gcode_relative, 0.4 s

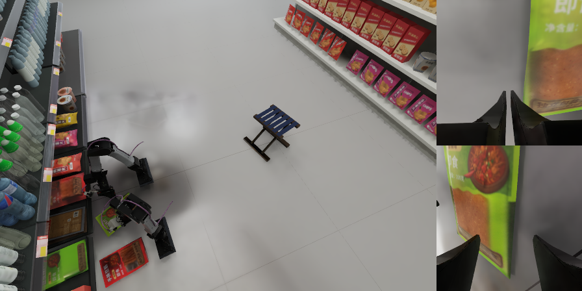R 235 -152 -46, 10 75 -65, 27 -65 -71, 62. L 144 49 -36, 27 -3 -96, 34 -93 13, 5. Camera -166 713 1386, -25 -54 -80, -91 42 0

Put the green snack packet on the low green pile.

T1 G91 G1 X0.8 Y-0.2 Z1.4 A0.5 B0.2 C-0.3 S62.4
T2 G91 G1 X0.0 Y0.3 Z-0.2 A0.3 B0.2 C0.0 S4.5
